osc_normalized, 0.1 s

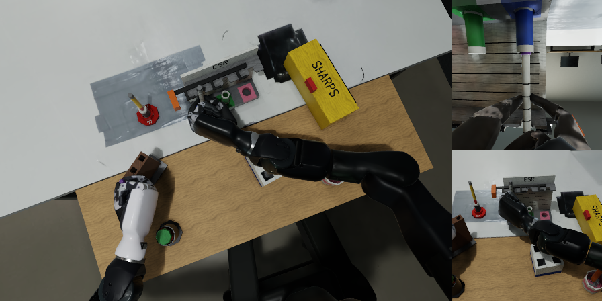R 582 103 123, 98 -2 -19, 2 100 1, 9, tips 5 103 174, 7 133 189, -8 97 125, -27 96 127, -46 99 126. L 444 317 159, 74 39 -55, 47 -88 0, 10, tips 36 103 156, 39 139 164, 38 104 105, 57 107 99, 74 111 95. Camera 339 122 841, 15 -5 -99, -30 -95 0

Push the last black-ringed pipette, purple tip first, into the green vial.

[0.005, -0.001, -0.015, -0.009, 0.036, 0.003, 1.00, 0.000, 0.000, 0.000, 0.000, 0.000, 0.000, 0.000, 0.000, 0.000, 0.000, 0.000, 0.000, 0.000, 0.000, 0.000, 0.000, 0.000, 0.000, 0.000, 0.000, 0.000, 1.00, 0.000, 0.000, 0.000, 0.000, 0.000, 0.000, 0.000, 0.000, 0.000, 0.000, 0.000, 0.000, 0.000, 0.000, 0.000]
